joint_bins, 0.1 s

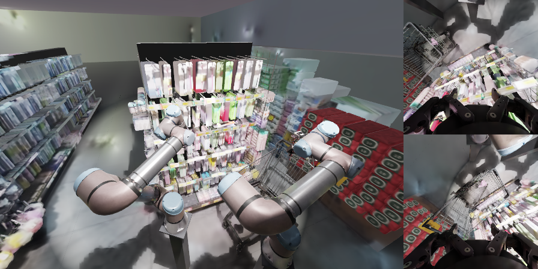R joints 44 -126 111 -94 -70 -41, 376 -362 1214, 46 4 -89, 0 100 4, 88. L joints 72 -126 114 -106 -81 -21, 381 360 1216, 49 0 -87, -9 99 -5, 88. Camera -466 0 1823, 81 23 -54, 27 -96 0

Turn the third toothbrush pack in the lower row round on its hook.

128 128 128 128 128 128 255 127 128 140 111 134 100 255
